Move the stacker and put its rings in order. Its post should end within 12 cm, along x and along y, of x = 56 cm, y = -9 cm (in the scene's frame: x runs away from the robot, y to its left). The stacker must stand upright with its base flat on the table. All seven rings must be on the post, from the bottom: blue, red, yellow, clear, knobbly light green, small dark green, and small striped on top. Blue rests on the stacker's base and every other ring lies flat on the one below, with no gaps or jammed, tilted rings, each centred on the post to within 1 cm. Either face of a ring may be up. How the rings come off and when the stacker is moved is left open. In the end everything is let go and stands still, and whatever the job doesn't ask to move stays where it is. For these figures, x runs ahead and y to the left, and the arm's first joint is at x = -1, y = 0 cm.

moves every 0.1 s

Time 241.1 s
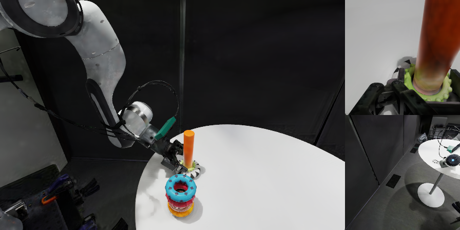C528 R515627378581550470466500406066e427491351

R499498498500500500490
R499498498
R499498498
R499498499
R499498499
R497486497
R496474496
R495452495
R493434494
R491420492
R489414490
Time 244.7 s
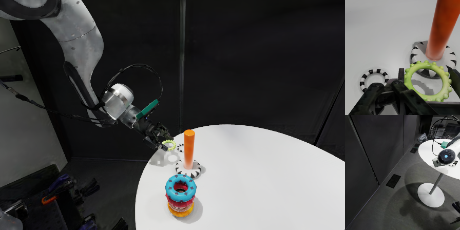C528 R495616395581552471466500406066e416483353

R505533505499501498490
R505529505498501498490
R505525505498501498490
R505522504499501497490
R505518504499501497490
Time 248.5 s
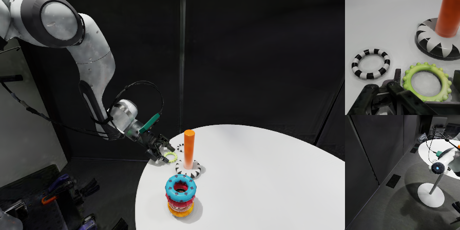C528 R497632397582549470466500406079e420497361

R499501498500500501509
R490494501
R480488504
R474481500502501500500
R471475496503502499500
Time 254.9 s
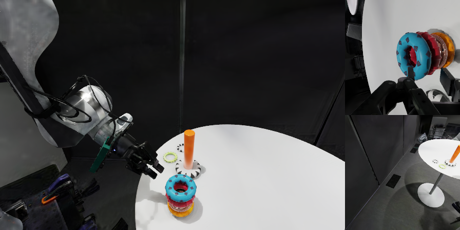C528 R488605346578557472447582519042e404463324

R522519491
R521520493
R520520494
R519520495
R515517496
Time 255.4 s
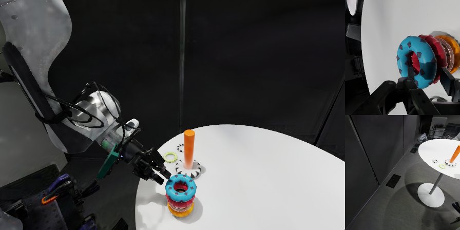C528 R493609344577557472447582520042e409465326

R511514498
R508511499
R507509500
R506508499
R506507499
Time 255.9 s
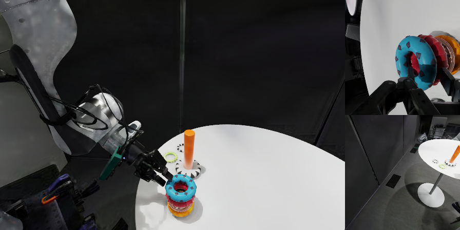C528 R494610344577557472446582519042e411466328

R505507499
R504505499
R502503500500500500472
R501501500500500500472
R500500500501500500474
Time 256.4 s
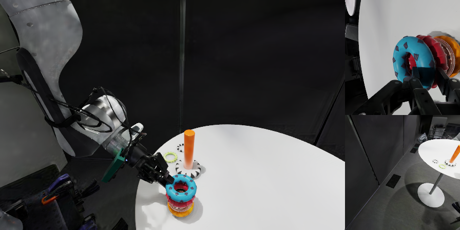C528 R496612343577557472446582519028e413468329

R499499500501500500484
R499498500500500500488
R499498500500500500488
R499498500500500500488
R499498500
R499498500
R499498500
R499498500
R499486500
R499474500
R499452499
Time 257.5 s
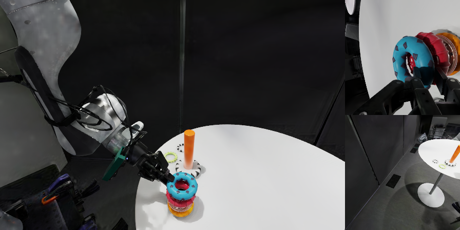C528 R496610345577557473446582520027e411466327

R497434496
R495421497
R493415500
R496423515
R498434530
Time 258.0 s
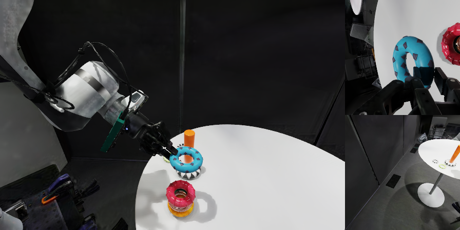C528 R499584348577557472447582522027e396459313

R500458541
R503479548
R507493548496500501490
R507502534495502501490
R510506535495502501490
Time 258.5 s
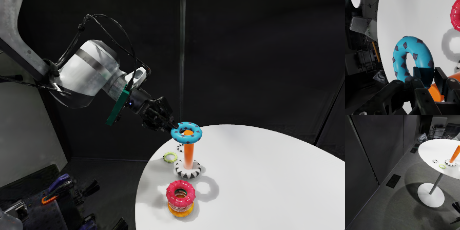C528 R500574364578558476446581522027e393458313

R511508536495502501490
R511508538495502500490
R508507531495502500490
R507510527495502501490
R505511523495502501490
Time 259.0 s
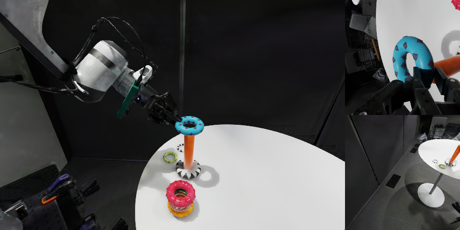C528 R503575376578558476446581522027e398460320

R504511520495503501490
R503510516495503501490
R501511513495502501490
R500512510495502501490
R499513507495502500490
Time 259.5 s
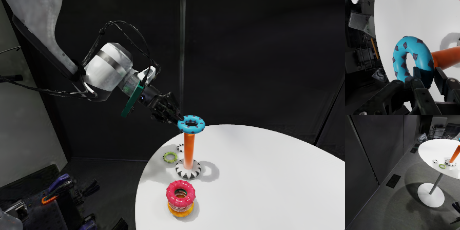C528 R505577381578558475446581522027e401462324

R499513507495502500490
R499513507496502500490
R499512507496503500490
R498509506496503500490
R497507504497503499490
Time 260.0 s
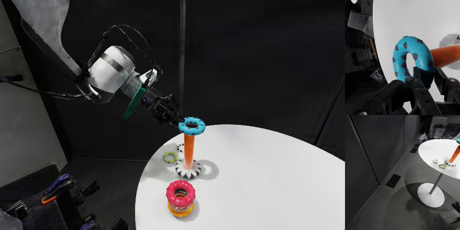C528 R506580382577558475445581521027e403463327

R496506503497503499490
R496505502497503499490
R496505502497503499490
R496505502497503499490
R496505502498502500490
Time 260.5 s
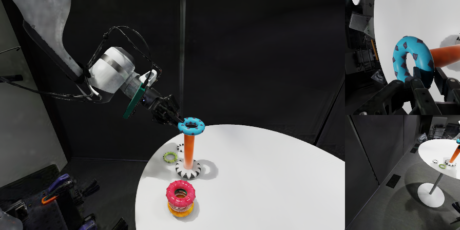C528 R505580383577557473446582520027e404464328

R498504501
R500502500
hold
hold
hold
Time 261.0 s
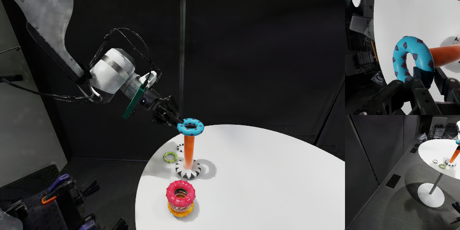C528 R505581383577557472446582520027e404465330

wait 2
R499503497
R498507496
R498514496
R498520496
R499527497
R501531498
R502538500
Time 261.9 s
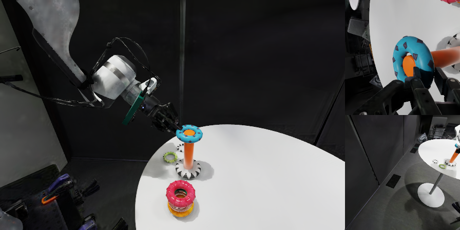C528 R504589382576558470446582521026e407467333

R504545502
R505541504
R506544505
R507546506
R507542507
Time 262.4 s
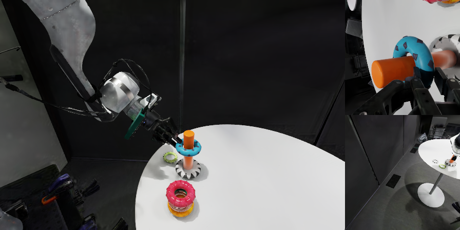C528 R503604381576557470446582520026e413473340

R507545507
R507547507
R506542506
R506541506
R506539506
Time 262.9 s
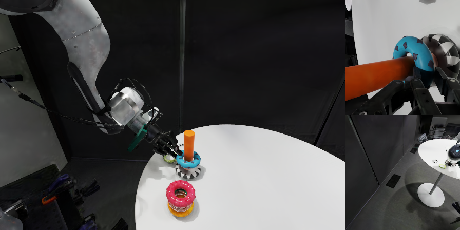C528 R504619381576557469446582520026e420481347

R505527506
R505517506
R504508506501497499490
R504502505501497499490
R503501504501497499514
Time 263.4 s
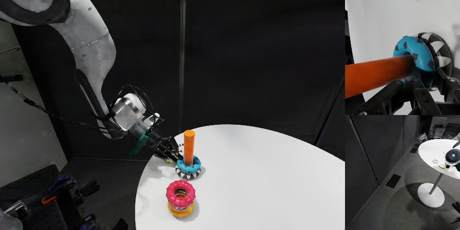C528 R505624382576557469446582521026e422486350

R503501503500497499513
R501502502500497500513
R500503501
R490496502
R481489502
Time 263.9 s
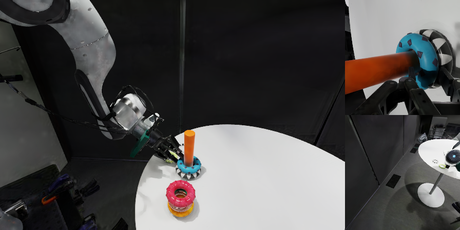C528 R505624383577557472447583519040e421485350

R472481493
R464474482
R468474479
R470472468
R472473460
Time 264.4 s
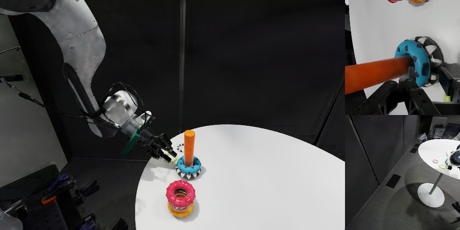C528 R497620380577557473446582519040e417480347

R471474453
R471473450
R471472448
R471472449
R478476461
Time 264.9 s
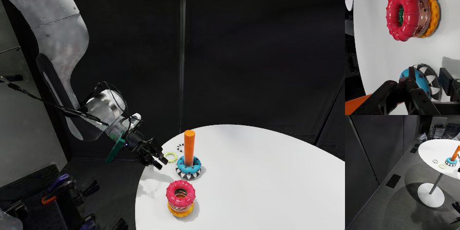C528 R489615365577557472446582519040e411472340

R481478462
R485481464
R487483464
R488485466
R490486471
